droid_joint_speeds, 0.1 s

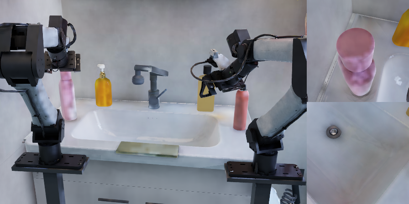R joints 20 49 40 -37 -14 -13, 231 -178 302, 54 46 -70, 64 -77 -2, 98. L joints 6 55 46 -30 -6 -4, 306 361 343, 76 19 -62, 24 -97 -1, 86. Camera -853 -76 659, 93 9 -35, 9 -100 0

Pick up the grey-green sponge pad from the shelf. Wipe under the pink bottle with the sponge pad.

[0.61, 0.08, -0.80, 1.19, -0.23, 0.00, 0.00, 0.01, -0.01, -0.03, 0.04, 0.02, 0.03, 0.13]
